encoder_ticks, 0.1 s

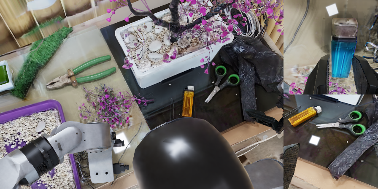R joints 25 -39 -71 -46 32 68 70, 165 -274 105, 75 34 -57, 39 -92 -3, 82. L joints -92 62 -87 -24 28 -29 -64, 235 80 13, 23 -7 -97, 29 96 -1, 23. Camera -8 82 761, 39 -16 -90, -39 -92 0
2334,1603,1237,1528,2416,2826,2839,82,1004,2751,1055,1769,2365,1713,1315,23

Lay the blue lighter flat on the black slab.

2334,1603,1237,1528,2416,2826,2839,82,1007,2764,1056,1740,2363,1729,1307,10
